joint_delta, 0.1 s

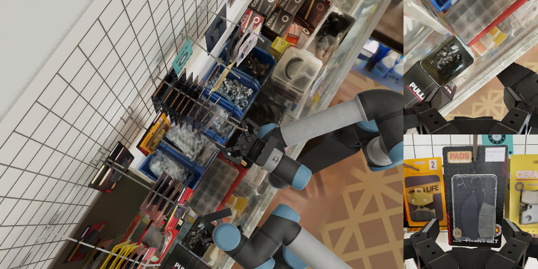R joints -132 -75 100 -210 -138 -4, 452 125 542, 100 0 6, 0 -100 0, 85. L joints -188 -122 118 -86 -90 33, 282 402 321, 0 0 -100, -66 -75 0, 85. Camera 353 417 1774, 12 -19 -97, -85 -53 0

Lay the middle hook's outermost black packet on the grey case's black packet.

R497508489507491500500
